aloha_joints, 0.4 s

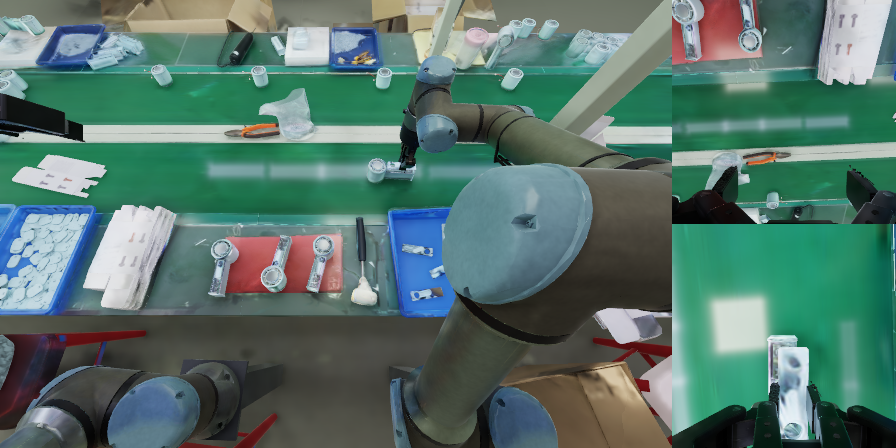R joints 88 -62 92 -121 -90 -88, 645 -194 85, 1 0 -100, -100 5 -1, 24. L joints 86 -121 103 -101 -89 -1, 379 417 475, 49 -1 -87, 4 100 1, 88. Camera 108 4 760, 43 1 -90, 3 -100 0
[1.506, -2.116, 1.793, -1.765, -1.560, -0.011, 1.00, 1.536, -1.081, 1.603, -2.109, -1.569, -1.544, 0.28]

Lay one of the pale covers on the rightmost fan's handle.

[1.506, -2.116, 1.793, -1.765, -1.560, -0.011, 1.00, 1.529, -1.058, 1.588, -2.115, -1.568, -1.552, 0.00]
